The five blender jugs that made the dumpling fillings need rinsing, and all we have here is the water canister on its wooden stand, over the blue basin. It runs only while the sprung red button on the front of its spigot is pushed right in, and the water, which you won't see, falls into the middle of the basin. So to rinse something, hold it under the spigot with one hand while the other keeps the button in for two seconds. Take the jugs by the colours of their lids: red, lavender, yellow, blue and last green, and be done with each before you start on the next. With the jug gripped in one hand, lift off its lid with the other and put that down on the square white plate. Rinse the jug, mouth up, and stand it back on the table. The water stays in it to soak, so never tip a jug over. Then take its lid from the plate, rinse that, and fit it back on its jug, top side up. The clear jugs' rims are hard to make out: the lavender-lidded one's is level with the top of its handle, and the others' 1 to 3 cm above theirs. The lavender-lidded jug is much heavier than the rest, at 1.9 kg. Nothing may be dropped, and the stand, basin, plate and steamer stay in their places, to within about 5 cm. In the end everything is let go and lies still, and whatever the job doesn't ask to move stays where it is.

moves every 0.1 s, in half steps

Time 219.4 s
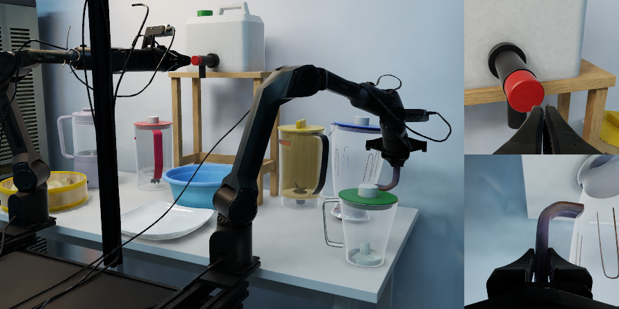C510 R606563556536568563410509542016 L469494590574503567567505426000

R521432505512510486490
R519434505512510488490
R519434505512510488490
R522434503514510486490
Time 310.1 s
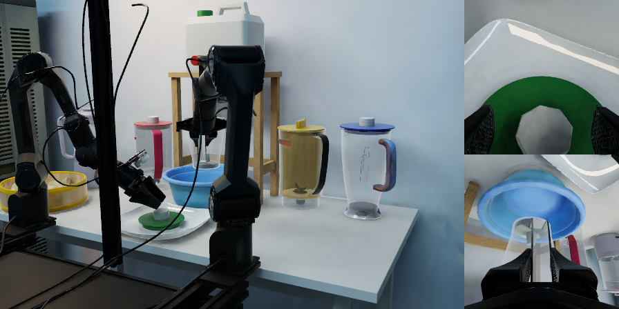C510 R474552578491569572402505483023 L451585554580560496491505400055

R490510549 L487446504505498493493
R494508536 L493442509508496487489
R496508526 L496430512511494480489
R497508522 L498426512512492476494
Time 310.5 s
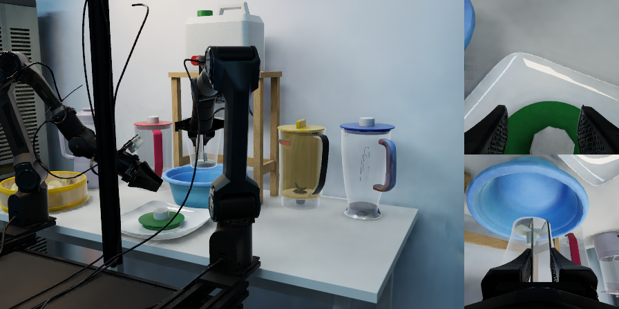C510 R472553584491569572402506482023 L451574556586551501495510401042

R500508514 L500420514515492472488
R501506508 L499418516517492470489
R501504504 L500422514515492472495
R502504502 L500418512515492470489
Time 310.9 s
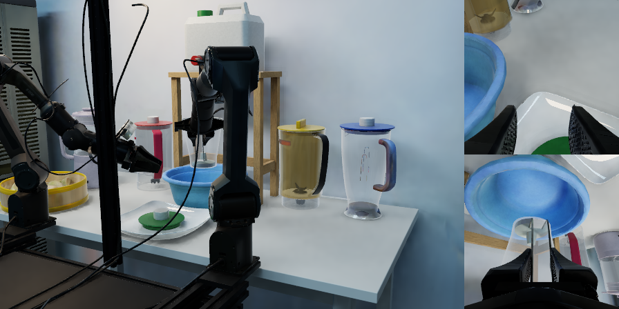C510 R472553585491569572402506482023 L451562559592538509502519402028

R502506502 L500410514515490468489
R502506502 L500412514517492470494
R502506502 L501408516517490470489
R502504502 L503400517515488470489
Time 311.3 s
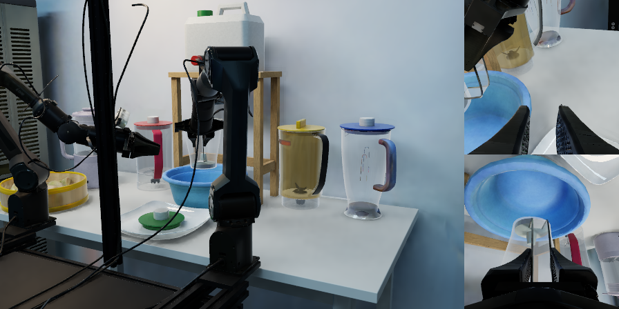C510 R472554585491569571402505482023 L451550562596523517511526404013

L505392519515486468494
L508390524513484470489
L512392526513482472489
L516392527510480473500
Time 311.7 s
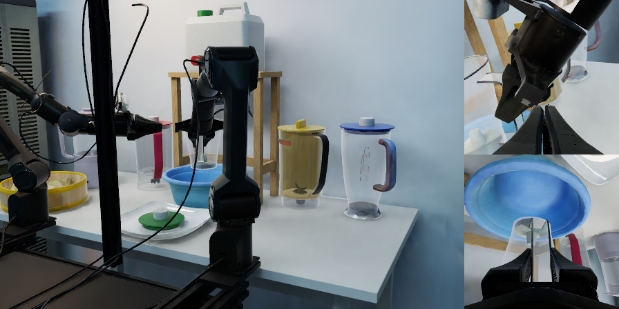C510 R472554585491570571402505482023 L453535566596508527523531408000

L511416518507484481500
L515420523502482484500
L522420526500478486500
L528412531499474484500
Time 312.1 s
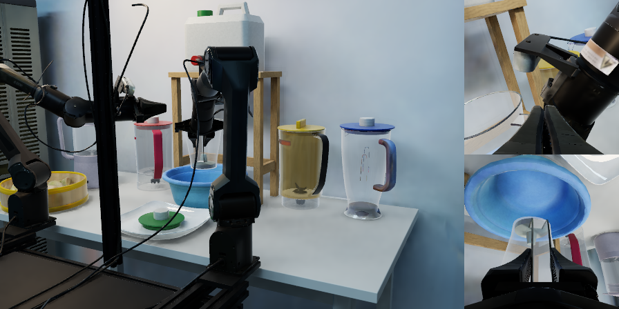C510 R472554585491570571402505482023 L455523571592499538537530412000

L521432523500480488500
L520432525496478489500
L526428526491476491500
L528422529487474490500
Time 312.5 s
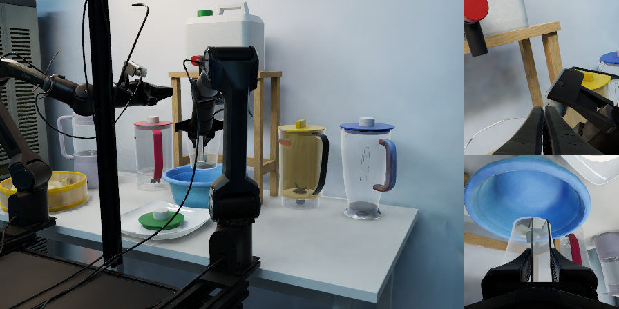C510 R472554585491570571402505482023 L459512576586496551551525418000

L525420532483470489500
L525420532481470491500
L520434525483474491500
L520436527481474493500
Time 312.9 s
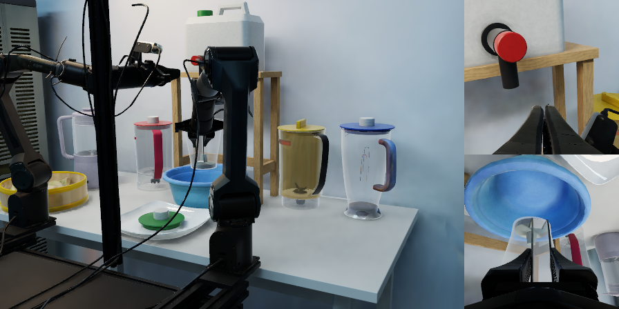C510 R472554585491570571402505482023 L462501582575498566566515426000

L523432532479474493500
L519446523483482493500
L520462529488488496500
L524474538492492497500
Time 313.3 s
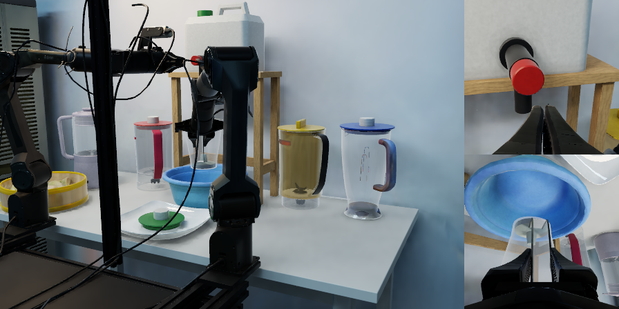C510 R472554585491570571402505482023 L465494587566503575575506434000

L530480543
L531484537
L527486520501506496500
L526486512503508496500
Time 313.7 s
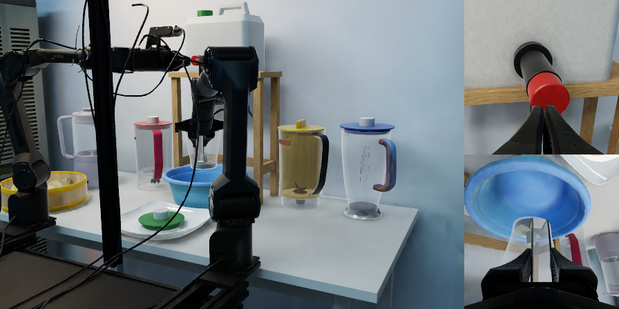C510 R472554585491570571402505482023 L468494595563504578578506437000

L524486512503508496500
L525484510503508496500
L521482509503508494500
L518480503503508494500
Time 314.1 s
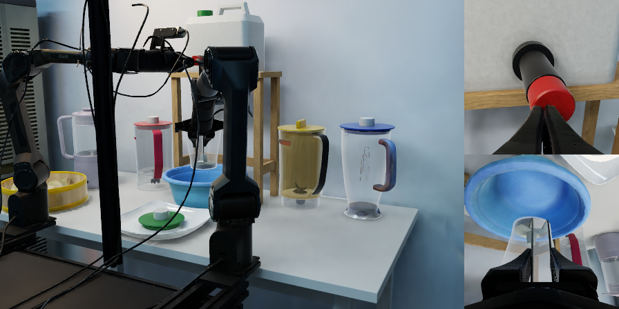C510 R472554585491570571402505482023 L470495598563504577577505437000

L518480503503508494500
L519482505503506496500
L519482507503506496500
L517482505503506496500
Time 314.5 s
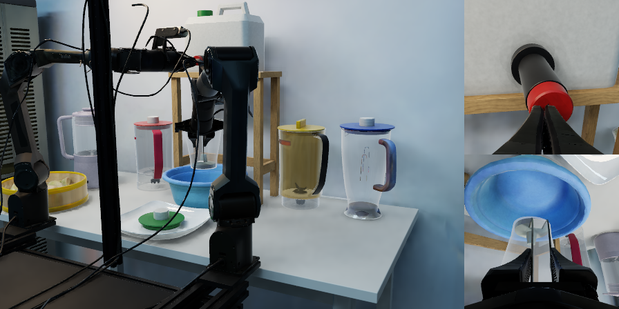C510 R472554585491570571402505482023 L471495599564504577577505436000

L514482502503506496500
L514482500503506496500
L512484500503506496500
L512484500503506496500
L512484500503506496500
L512484500503506496500
L512484500503506496500
L512484500505506497500
L512484500503506496500
L512484500503506496500
L512484500505506497500
L512484500505506497500
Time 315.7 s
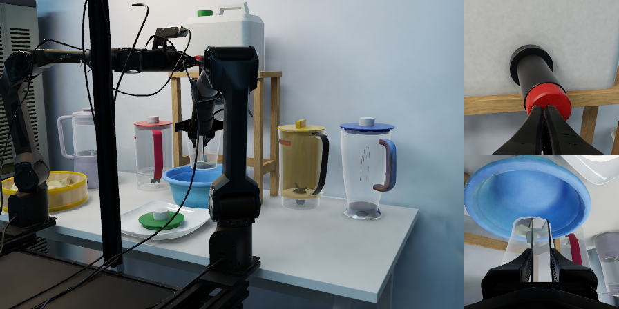C510 R472554585491570571402505482023 L471495599564504577577504436000

L512484500503506496500
L512484502504506499500
L512484502504506499500
L512484500504506499500
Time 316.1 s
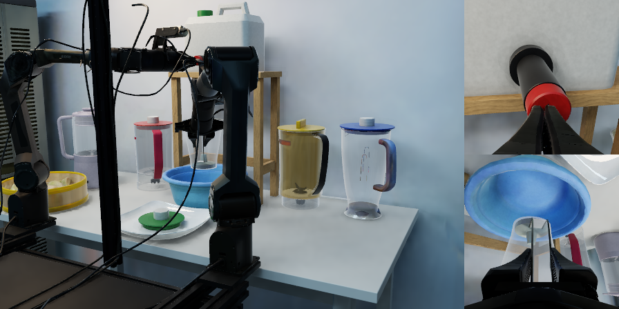C510 R472554585491570571402505482023 L471495599564504577577504436000

L512484500505506497500
L512484502505506497500
L512484502504506499500
L512484502504506499500
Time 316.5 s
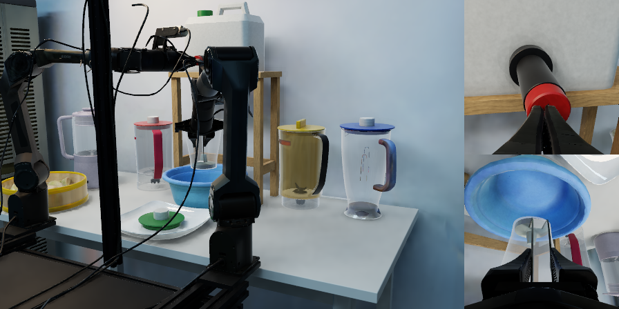C510 R472554585491570571402505482023 L472494599564504577577504436000

L512484500504506499500
L512484500504504499500
L512484502505504497500
L510484502505506497500
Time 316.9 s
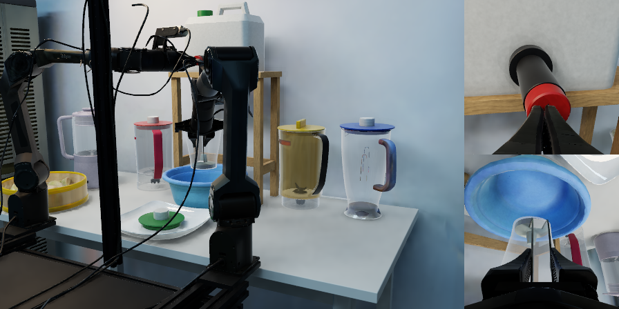C510 R472554585491570571402505482023 L472494599564504577577504436000

L510484502504506499500
L512484502504504499500
L512484502504504499500
L510484502504504499500
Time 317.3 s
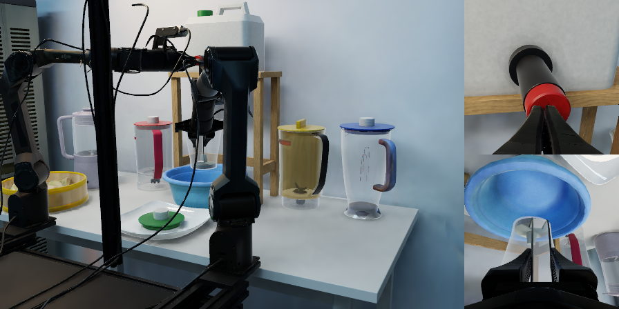C510 R472554585491570571402505482023 L472494599564504577577504436000

L510484502504504499500
L512484502505506497500
L510484502505504497500
L510486502504504499500
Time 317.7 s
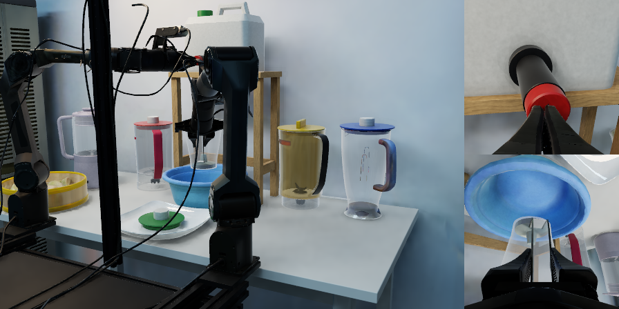C510 R472554585491570571402505482023 L472494599564504577577504436000

L510484502504504499500
L507486495504504499500
L504486490504504499500
L497488477504504499500
L489490466504504499500
R509498491 L484492457504506499500
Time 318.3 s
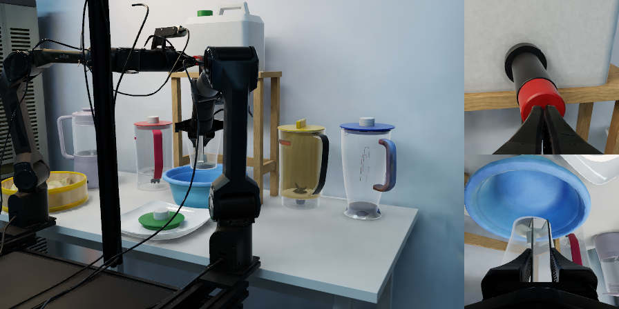C510 R473554586491570571402505482023 L471495596565504576576504435000

R517498484500502498490 L480492458
R536498465500508498490 L481490465
R553494448500512500490 L482484471503502494500
R567494438500516500490 L489482482503502494500
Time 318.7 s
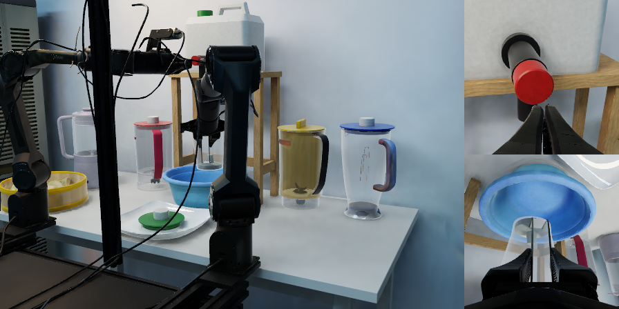C510 R478553581494569572401506486023 L469496592565505576576506435000

R571496434500518500490 L494480489503502494500
R567502432498520500490 L495480491503504494500
R568506430496522499490 L497480491503504494500
R568510430496522499490 L497482491503504494500
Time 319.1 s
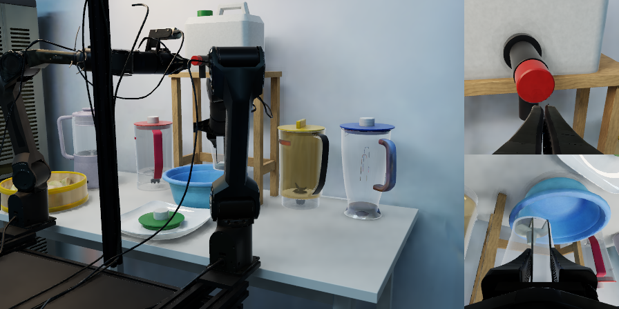C510 R489552572501568573400505497023 L468496591565504576576505435000

R572512428496524499490 L497482491503504496500
R551510445496516497490 L499484494
R551512447496518499490 L501490496
R557514444496522499490 L503494496
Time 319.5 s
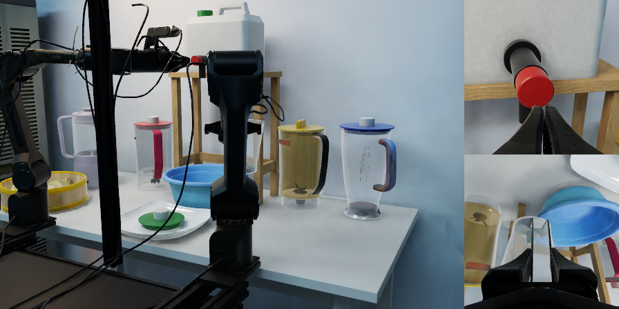C510 R499553564509568573400505508023 L468494591565503576576505435000

R567518436496526499490 L500494498
R551518447496520499490 L500496498
R551520447496522499490
R556522442496526499490
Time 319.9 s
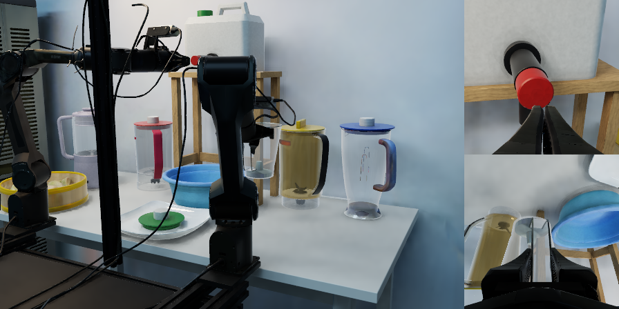C510 R508554556518568571402505520023 L468494591565503576576505435000

R565524435496530499490
R547522449494522499490
R547524449494524499490
R552524441496528499490
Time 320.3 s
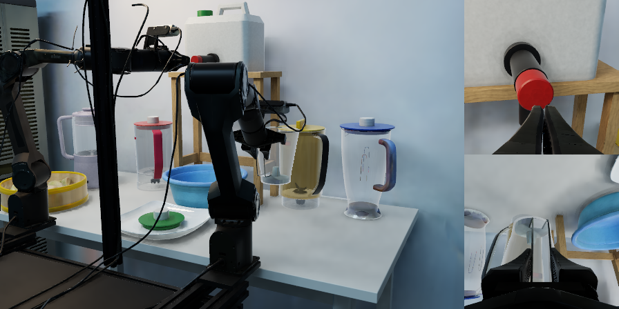C510 R517556549528568568406505534023 L468494591565503576576505435000

R557526436496532501490
R557530432496534501490
R558532428496536501490
R548530437496532501490
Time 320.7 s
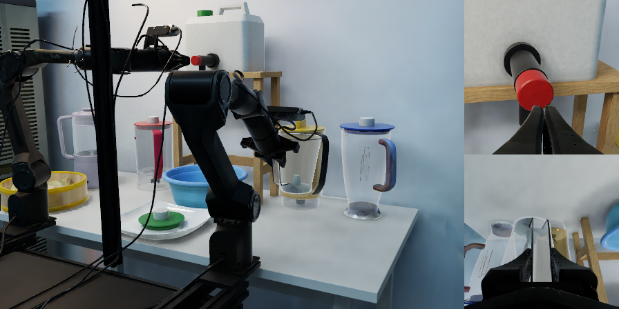C510 R527560540540568561414505551023 L468494591565503576576505435000

R549530435496534501490
R549530431496536501490
R540526439496532499490
R538526437498534500490
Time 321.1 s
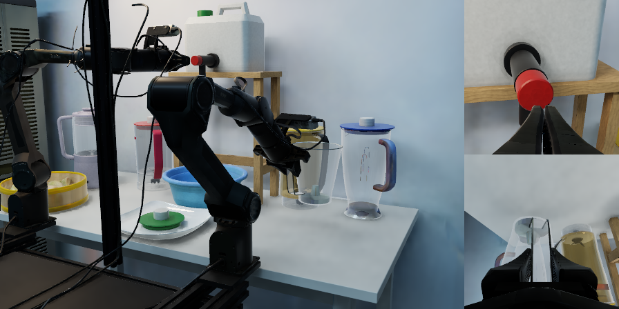C510 R535563531550569552425505566023 L468494591565503576576505435000

R543528430498538500490
R536524441498532502490
R534526439498532500490
R535526433498536500490
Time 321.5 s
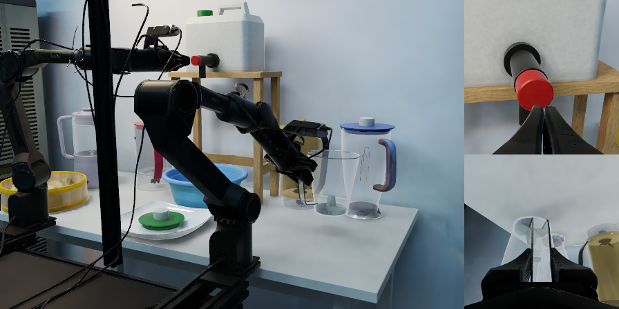C510 R542567521559569541439505579023 L468494591565503576576505435000

R527522446498530500490
R528524440500532500490
R531524432500536500490
R523522443498530500490
